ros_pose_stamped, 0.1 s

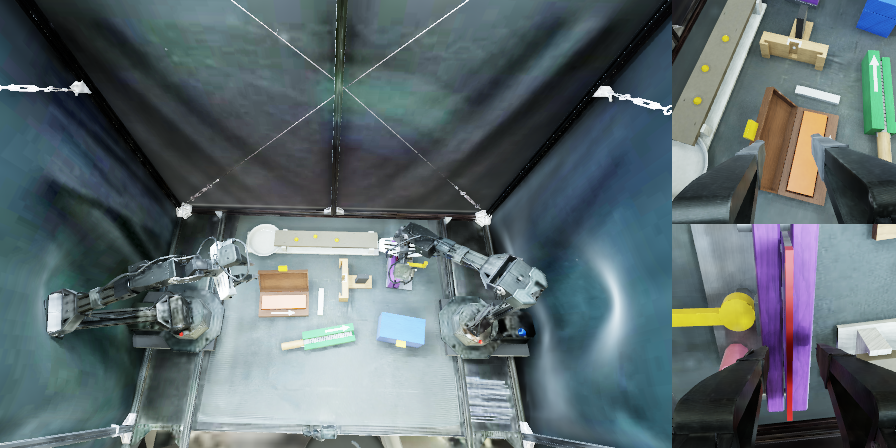R 224 -223 97, 0 1 -100, 10 99 1, 30. L 93 226 301, 26 -71 -65, -94 -34 -1, 30. Camera -218 -1 1239, 44 -1 -90, 2 -100 2
right_pose: {position: {x: 0.2240, y: -0.2228, z: 0.0973}, orientation: {x: 0.051, y: 0.999, z: 0.004, w: 0.000}}
right_gripper: {position: 0.0303}
left_pose: {position: {x: 0.0932, y: 0.2264, z: 0.3009}, orientation: {x: 0.742, y: -0.525, z: 0.344, w: 0.237}}
left_gripper: {position: 0.0301}

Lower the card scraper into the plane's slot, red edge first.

right_pose: {position: {x: 0.2228, y: -0.2247, z: 0.0933}, orientation: {x: 0.050, y: 0.999, z: 0.002, w: -0.001}}
right_gripper: {position: 0.0295}
left_pose: {position: {x: 0.0931, y: 0.2264, z: 0.3010}, orientation: {x: 0.742, y: -0.524, z: 0.343, w: 0.237}}
left_gripper: {position: 0.0296}
